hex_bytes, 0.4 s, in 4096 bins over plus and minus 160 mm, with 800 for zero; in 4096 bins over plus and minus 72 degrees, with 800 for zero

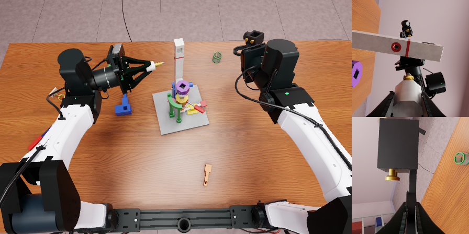R 216 506 421, -10 41 91, 26 89 -37, 8. L -78 484 347, 94 3 34, -2 -99 14, 24. Camera 795, 1 93 38, 100 -1 0

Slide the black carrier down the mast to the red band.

4F53BE6F89BB59380CFFF99776F7BE8157C364EFFF
